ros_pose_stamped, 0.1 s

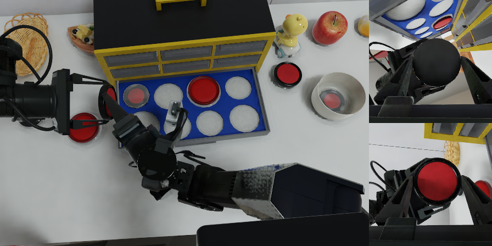R 301 171 148, 84 53 -5, 2 -11 -99, 67. L 308 193 148, 15 -84 -52, 92 -7 39, 68. Camera 74 50 656, 34 -2 -94, -7 -100 0
right_pose: {position: {x: 0.3013, y: 0.1712, z: 0.1484}, orientation: {x: -0.650, y: 0.316, z: -0.364, w: 0.587}}
right_gripper: {position: 0.0673}
left_pose: {position: {x: 0.3083, y: 0.1928, z: 0.1485}, orientation: {x: 0.700, y: 0.519, z: -0.217, w: 0.440}}
left_gripper: {position: 0.0676}

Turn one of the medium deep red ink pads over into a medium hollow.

right_pose: {position: {x: 0.3010, y: 0.1716, z: 0.1488}, orientation: {x: -0.650, y: 0.316, z: -0.363, w: 0.588}}
right_gripper: {position: 0.0526}
left_pose: {position: {x: 0.3072, y: 0.1915, z: 0.1485}, orientation: {x: 0.700, y: 0.519, z: -0.217, w: 0.440}}
left_gripper: {position: 0.0858}
